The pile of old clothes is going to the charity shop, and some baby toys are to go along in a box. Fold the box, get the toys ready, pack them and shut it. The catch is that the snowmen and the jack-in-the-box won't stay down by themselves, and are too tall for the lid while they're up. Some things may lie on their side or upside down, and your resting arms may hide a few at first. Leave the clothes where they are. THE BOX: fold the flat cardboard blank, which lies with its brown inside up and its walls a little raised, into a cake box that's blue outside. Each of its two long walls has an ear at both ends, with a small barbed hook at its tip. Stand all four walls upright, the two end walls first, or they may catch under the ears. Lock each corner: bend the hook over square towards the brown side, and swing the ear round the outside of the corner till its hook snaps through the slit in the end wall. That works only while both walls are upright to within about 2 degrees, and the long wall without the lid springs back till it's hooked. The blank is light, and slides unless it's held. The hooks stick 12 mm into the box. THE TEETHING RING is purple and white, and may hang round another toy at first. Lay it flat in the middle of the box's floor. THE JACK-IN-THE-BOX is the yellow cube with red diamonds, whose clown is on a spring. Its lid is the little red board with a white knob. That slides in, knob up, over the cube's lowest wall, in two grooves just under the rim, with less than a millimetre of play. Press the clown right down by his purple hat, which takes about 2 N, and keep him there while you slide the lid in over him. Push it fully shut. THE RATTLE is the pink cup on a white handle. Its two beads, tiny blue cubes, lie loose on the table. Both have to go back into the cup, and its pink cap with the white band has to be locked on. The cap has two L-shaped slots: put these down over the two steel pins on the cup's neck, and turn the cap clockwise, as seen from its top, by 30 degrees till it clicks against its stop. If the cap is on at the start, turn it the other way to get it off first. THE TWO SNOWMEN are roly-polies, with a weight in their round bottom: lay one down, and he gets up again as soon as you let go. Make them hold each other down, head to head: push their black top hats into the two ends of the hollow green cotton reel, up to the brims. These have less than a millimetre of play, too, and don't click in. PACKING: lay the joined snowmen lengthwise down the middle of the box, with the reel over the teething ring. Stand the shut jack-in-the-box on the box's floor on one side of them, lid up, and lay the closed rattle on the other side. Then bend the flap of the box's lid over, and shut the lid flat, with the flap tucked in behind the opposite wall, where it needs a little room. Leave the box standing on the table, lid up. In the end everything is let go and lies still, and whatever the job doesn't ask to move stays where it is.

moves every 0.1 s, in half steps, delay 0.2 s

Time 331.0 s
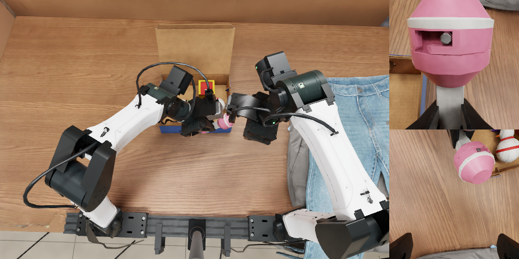C571 R532672309477597509527497596064 L511698318567573486499482402016

L454508561513512543490
L454514559511510543490
L457516555511510539490
L463514548510508533490
L467512542510508527490
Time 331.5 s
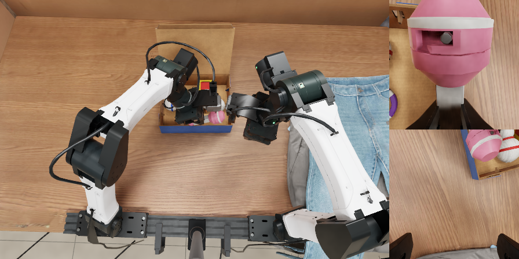C571 R532672309477597509527497596064 L502702324541589480499479402016

L472508536507506522490
L476506534507506518490
L480504529507504514490
L482504529507504514490
L482502527505504514490
